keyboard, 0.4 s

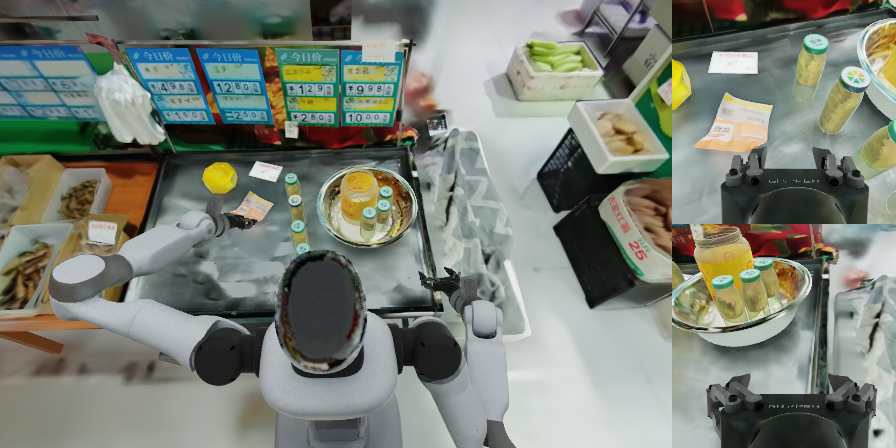R 306 1165 523, -24 60 77, 97 11 21, 93. L -348 1145 726, 29 76 58, 93 -8 -36, 57. Camera 1324, -2 85 52, 100 2 0

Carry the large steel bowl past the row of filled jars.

R> d8 f8 w62 k4 e10 j10 x15 L> d90 r39 w43 e3 l6 x1
